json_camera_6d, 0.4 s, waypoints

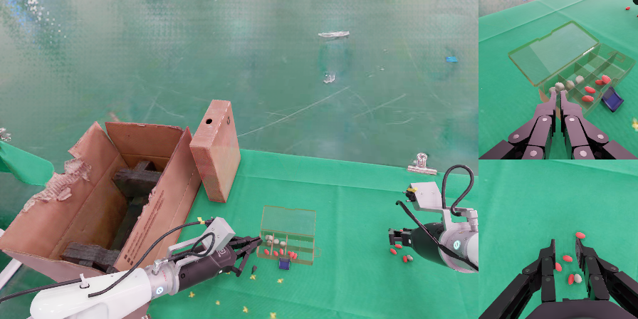R 380 176 695, 11 15 98, 99 -7 -10, 27. L 45 206 729, 76 -9 65, 57 57 -59, 4. Camera 725, -12 -65 -75
{"right": {"position": [0.380, 0.176, 0.695], "rotation": [-0.053, -0.987, 0.154, 0.992, -0.070, -0.104], "gripper": 0.027}, "left": {"position": [0.045, 0.206, 0.729], "rotation": [0.311, -0.817, -0.485, 0.573, 0.568, -0.590], "gripper": 0.004}}

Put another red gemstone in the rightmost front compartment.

{"right": {"position": [0.407, 0.173, 0.703], "rotation": [-0.021, -0.988, 0.151, 0.991, -0.041, -0.129], "gripper": 0.027}, "left": {"position": [0.044, 0.213, 0.731], "rotation": [0.324, -0.817, -0.477, 0.570, 0.571, -0.591], "gripper": 0.003}}
